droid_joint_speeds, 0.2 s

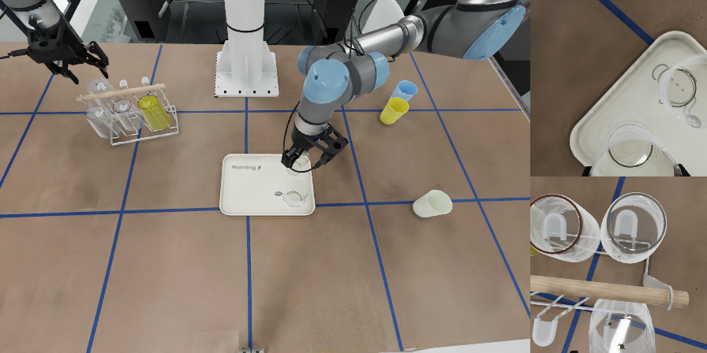R joints 29 -122 138 -66 109 52, 222 -476 179, 0 0 -100, 28 -96 0, 83. L joints -37 -129 -94 -88 -115 -104, 478 150 103, 0 -1 -100, 67 -75 0, 72. Camera 807 4 704, -41 7 -91, 6 100 5

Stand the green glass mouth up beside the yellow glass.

[-0.02, 0.02, -0.05, 0.04, -0.02, 0.02, 0.06, 0.02, 0.00, 0.05, -0.06, 0.01, -0.01, 0.64]
